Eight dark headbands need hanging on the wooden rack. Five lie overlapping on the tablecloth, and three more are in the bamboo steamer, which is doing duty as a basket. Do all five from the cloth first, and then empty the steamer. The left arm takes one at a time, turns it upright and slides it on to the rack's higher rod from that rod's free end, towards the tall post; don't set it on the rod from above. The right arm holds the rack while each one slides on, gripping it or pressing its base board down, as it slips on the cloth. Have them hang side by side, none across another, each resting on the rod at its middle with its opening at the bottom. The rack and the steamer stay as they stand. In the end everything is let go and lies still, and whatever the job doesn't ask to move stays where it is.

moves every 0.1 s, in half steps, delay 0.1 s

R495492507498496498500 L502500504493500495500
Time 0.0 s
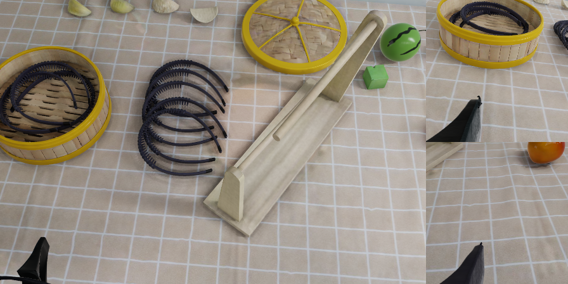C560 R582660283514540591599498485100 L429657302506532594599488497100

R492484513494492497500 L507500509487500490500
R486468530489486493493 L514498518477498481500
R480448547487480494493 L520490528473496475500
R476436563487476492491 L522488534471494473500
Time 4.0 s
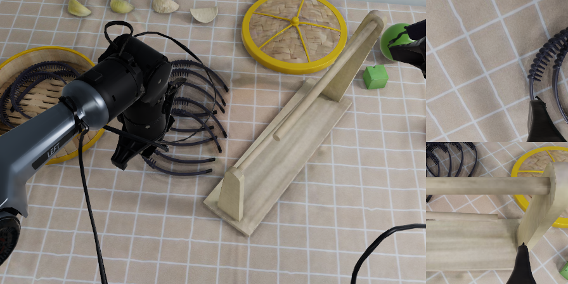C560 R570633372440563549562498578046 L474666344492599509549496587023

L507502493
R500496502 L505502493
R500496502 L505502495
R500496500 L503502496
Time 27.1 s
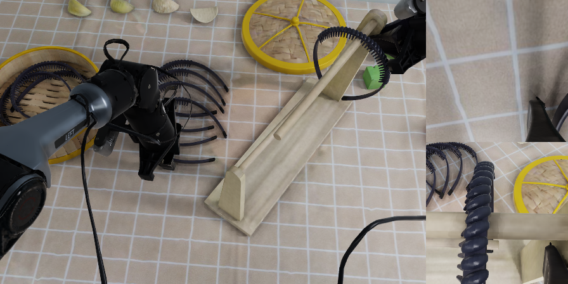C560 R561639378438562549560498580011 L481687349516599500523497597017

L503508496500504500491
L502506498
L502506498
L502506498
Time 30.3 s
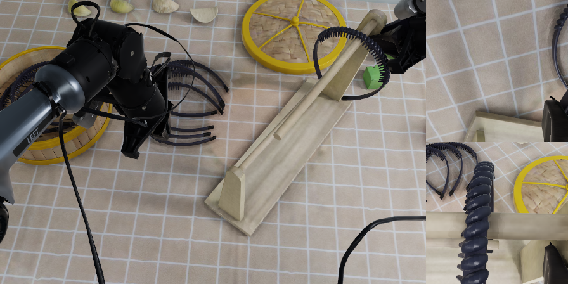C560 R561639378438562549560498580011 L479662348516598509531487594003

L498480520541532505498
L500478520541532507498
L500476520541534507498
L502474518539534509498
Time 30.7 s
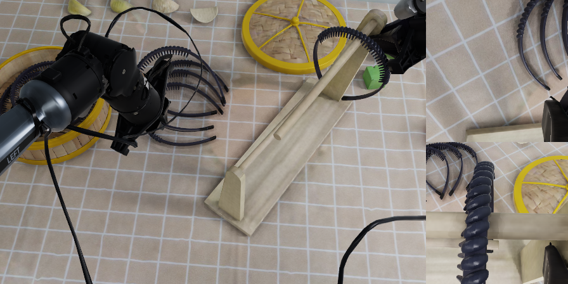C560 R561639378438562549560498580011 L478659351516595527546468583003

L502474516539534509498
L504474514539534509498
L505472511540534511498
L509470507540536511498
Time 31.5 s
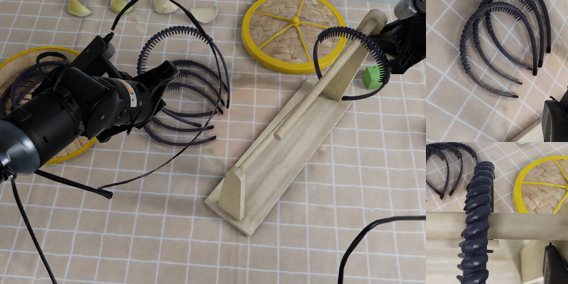C560 R561639378438562549560498580011 L477649354522579557574448543003

L517466490540536513498
L518466486538536513498
L520466481538536513498
L521466477540536511498
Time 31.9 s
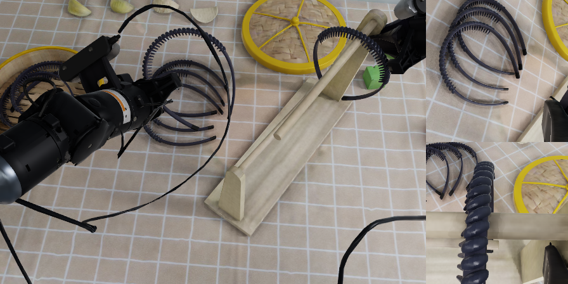C560 R561639378438562549560498580011 L479644353527569567583447521003

L523468473540536511498
L525468471540536511498
L526468469540536511498
L528470464540536511498
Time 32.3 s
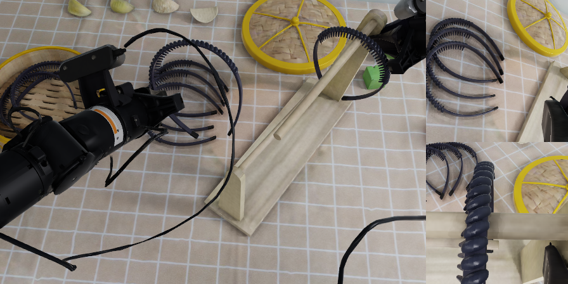C560 R561639378438562549560498580011 L481638349537556574588452492003

L532470462539538509498
L537472459539538509498
L541472457539538507498
L550478462537536508498
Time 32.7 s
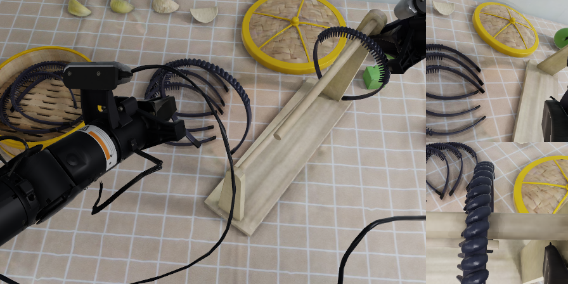C560 R561639378438562549560498580011 L485633343549543576586462466003

L554484465537534508498
L556494479531524506498
L551504490525516503498
L543520507519508504498
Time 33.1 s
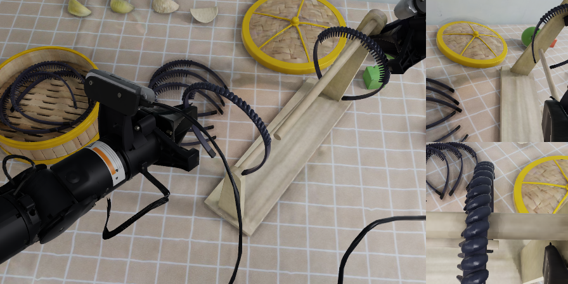C560 R561639378438562549560498580011 L493630339561531573579475445003

L536532516515504504498
L535542524513500506498
L534548528511498505498
L534550530509498505498
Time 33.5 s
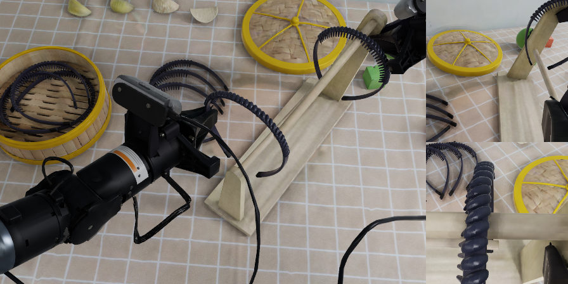C560 R561639378438562549560498580011 L499635341562528573578483440003

L536544530506498503498
L546532529
L552524528
L556518531
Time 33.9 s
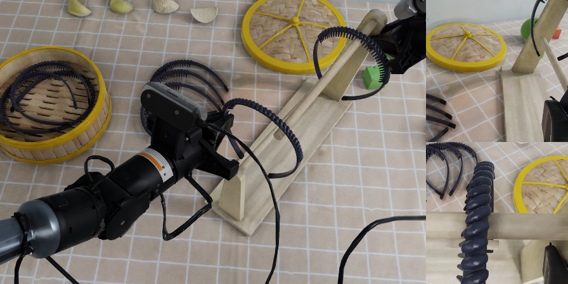C560 R561639378438562549560498580011 L505643345561529574579487440003

L555518534
L552514542505500495498
L550512550510500497498
L552504560511500495498
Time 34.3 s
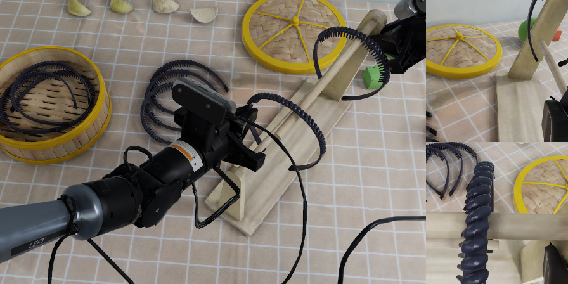C560 R561639378438562549560498580011 L513647350561529574579487440003

L553498568513498494498
L553500570509498495498
L551500572505496495498
L532502550
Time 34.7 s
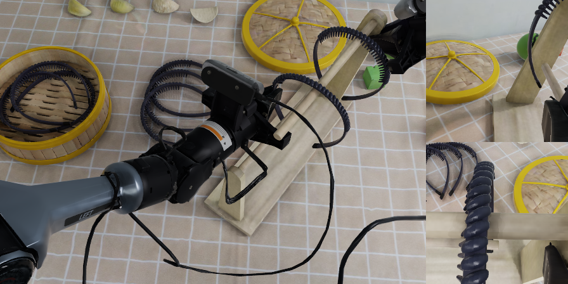C560 R561639378438562549560498580011 L524647361562523575578488439003

L529504543498496498498
L527508543496496499498
L528508545496496497498
L518508532
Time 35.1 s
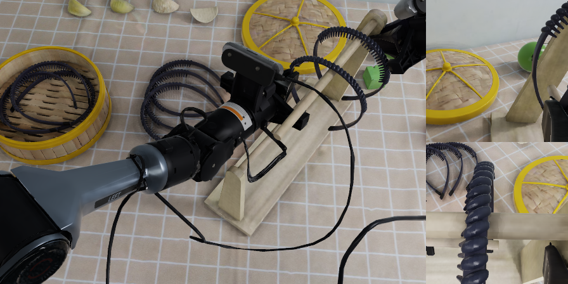C560 R561639378438562549560498580011 L530647368562522575578487439003

L513508527496496499498
L513508525496498499498
L513508525494498499498
L511508523
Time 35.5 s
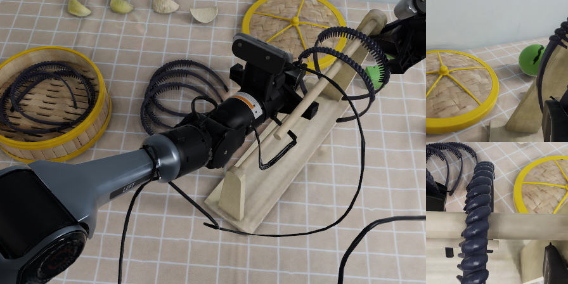C560 R561639378438562549560498580011 L533648372562524575579486440003

L510508519
L506508515
L506508515496498499498
L506508515
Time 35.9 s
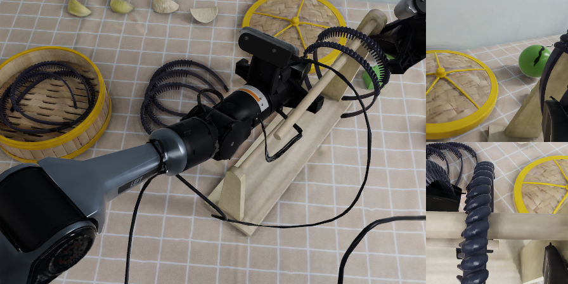C560 R561639378438562549560498580011 L535648374562525574578485440003

L506508515
L503508512
L499508508
L497508506
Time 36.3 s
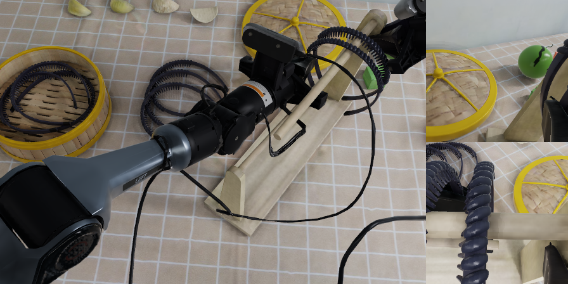C560 R561639378438562549560498580011 L537648376562526574578484440003

L497508506
L497508506
L497508506
L497506506
L499506504
L498506502
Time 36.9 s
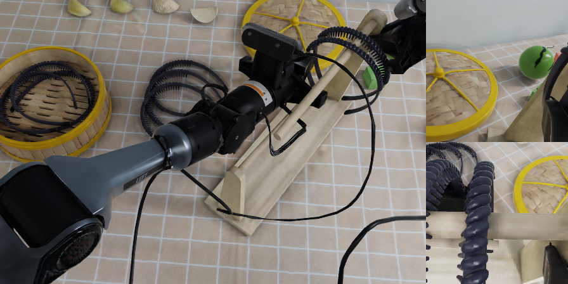C560 R561639378438562549560498580011 L537648376562526574579483441003

L498504502
L500504500
L500504500
L500504500
L500504500
hold
L500504500
L500504500
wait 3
L500502498498500500522
L500502498498500502522
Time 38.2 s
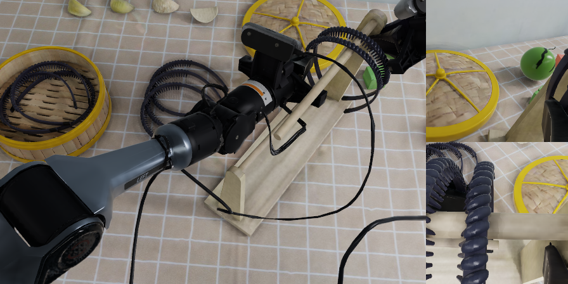C560 R561639378438562549560498580011 L537649377561525575579483441007

L500500498498500500514
L500490498
L500484500
L500486500
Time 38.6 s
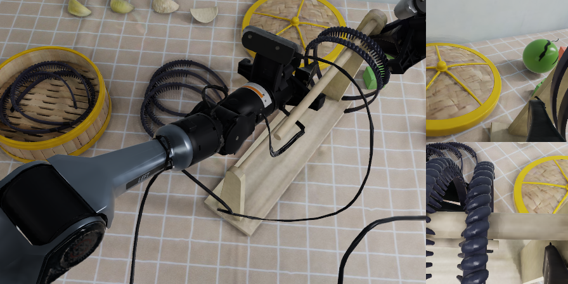C560 R561639378438562549560498580011 L536651376561528574579484441023

L500486500
L497488494503504506500
L495490491504508514500
L488496481503514528500
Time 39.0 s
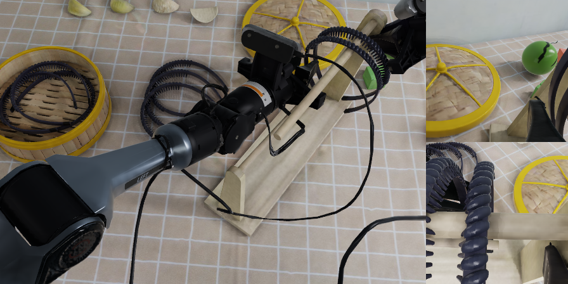C560 R561639378438562549560498580011 L536650376561528574579484441023

L483504474505518538500
L464508470508518545500
L450508470510516547500
L432514470502508536500
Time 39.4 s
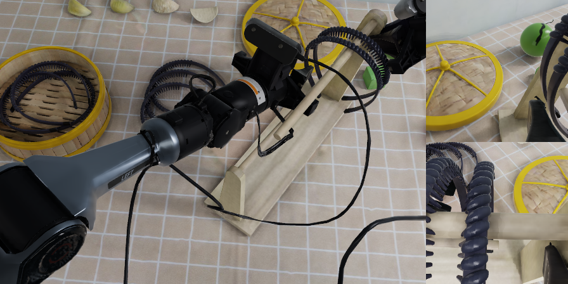C560 R561639378438562549560498580011 L533648372562537569575500434023

L422518471497500525500
L418522470492496515500
L441518479495496511500
L443520479488490499500
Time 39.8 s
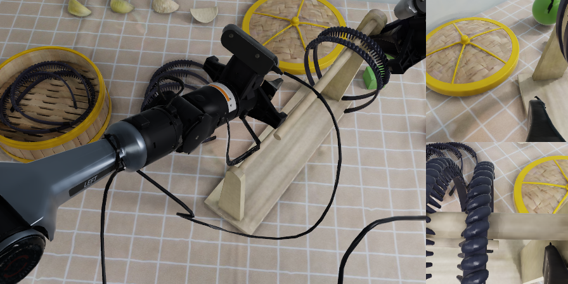C560 R561639378438562549560498580011 L520650368557546569574508433023

L437522476481484490500
L447518480482484488500
L450516484478480483500
L450514484475476479500
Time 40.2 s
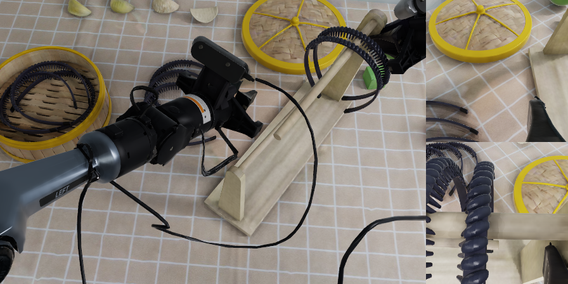C560 R561639378438562549560498580011 L511653364553550568579500439023

L447516482471472477500
L450520484469470478500
L454520486467470478500
L456522485465468478500
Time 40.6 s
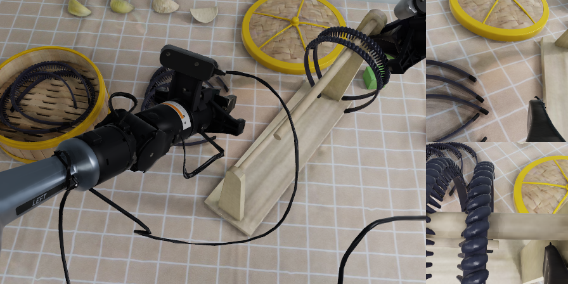C560 R561639378438562549560498580011 L503655361548554569587483453023

L460522487465468480500
L462524487465466480500
L464524488466466482500
L467522490466466486500
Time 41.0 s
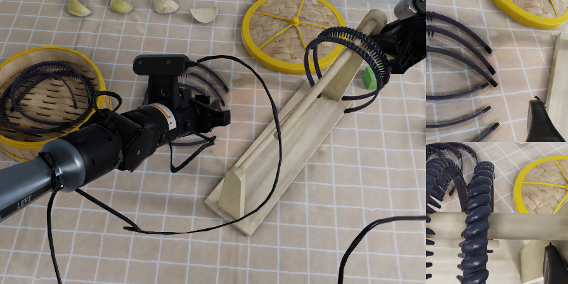C560 R561639378438562549560498580011 L496658360543561566590464475023

L467520492468466488500
L469518494468466488500
L473512497470464488500
L476510499470464488500
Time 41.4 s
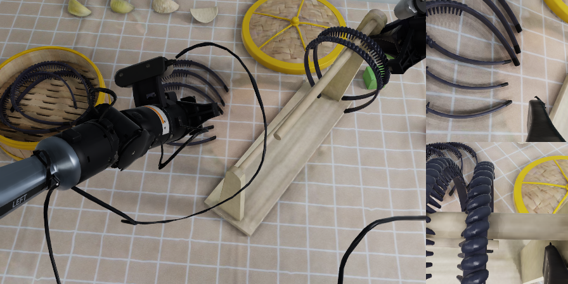C560 R561639378438562549560498580011 L491661358535570562589454501023

L478510499468464488500
L478512499469464490500
L480516498469464492500
L481522496467462492500
